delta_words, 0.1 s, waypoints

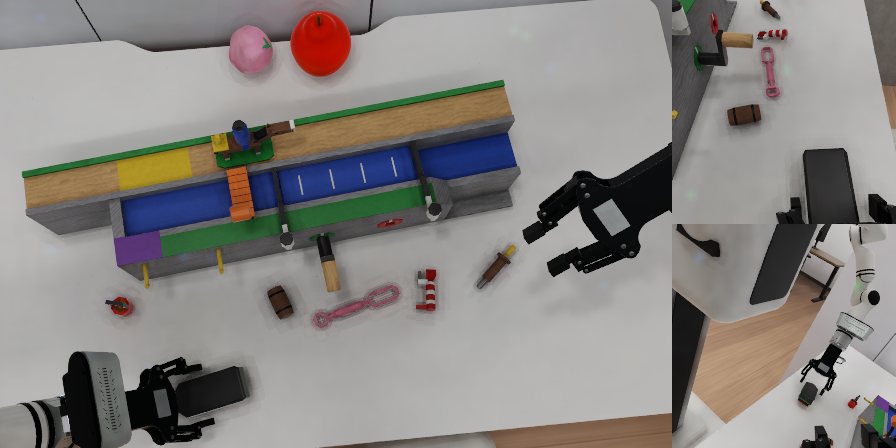R 198 633 143, -76 50 -41, -62 -41 67, 35. L -173 892 11, 61 77 17, 27 0 -96, 62. Camera 932, 0 97 25, 100 0 0

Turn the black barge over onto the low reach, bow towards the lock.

R down 1 away 1 tipaway 0 close 1 L right 3 down 3 away 2 tipaway 0
